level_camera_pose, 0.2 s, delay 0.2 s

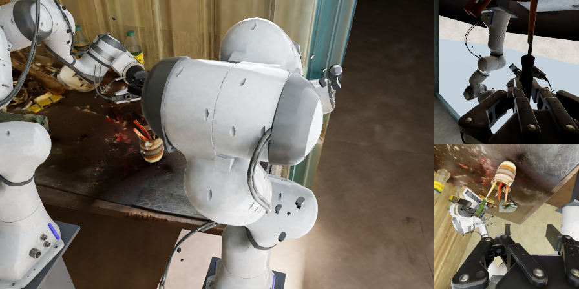R -13 614 866, -79 49 37, -23 33 -92, 61. L -196 662 1079, 57 5 -82, 80 16 57, 20. Camera 897, 0 62 78, 100 0 0
R497654467421549537477533408061 L451665520557505418580516557020

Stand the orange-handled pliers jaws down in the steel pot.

L451665519557505418581517557062
